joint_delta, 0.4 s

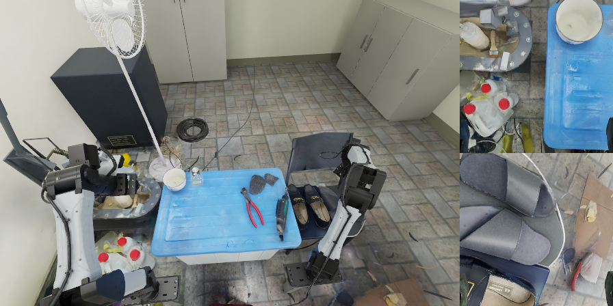R joints -32 128 105 -60 27 29, 347 -618 263, -15 -44 -88, -86 -37 34, 97. L joints 13 77 98 -84 5 11, 272 359 508, 47 2 -88, 2 -100 -1, 97. Camera -110 9 1090, 65 -4 -76, -9 -100 -2

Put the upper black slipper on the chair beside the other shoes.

R499499495506498498501 L500500500500500500501
